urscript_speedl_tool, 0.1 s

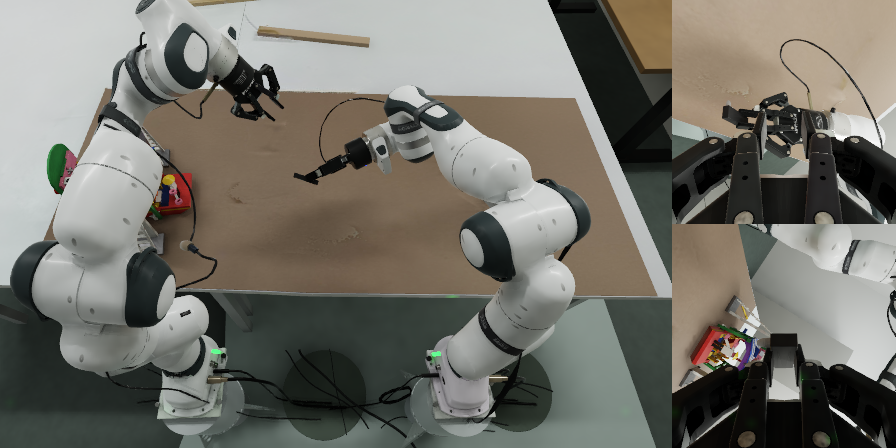R -50 882 594, -89 17 -43, 9 -86 -51, 22. L -135 736 684, 51 86 7, 59 -41 69, 33. Camera 1126, 2 89 46, 100 -2 0

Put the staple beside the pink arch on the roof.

speedl(in_tool([-0.033, -0.025, -0.041, 0.19, -0.24, 0.28]), a=5) # right
rq_move(255) # right
speedl(in_tool([-0.044, -0.021, 0.123, 0.00, 0.00, 0.00]), a=5) # left
rq_move(145) # left
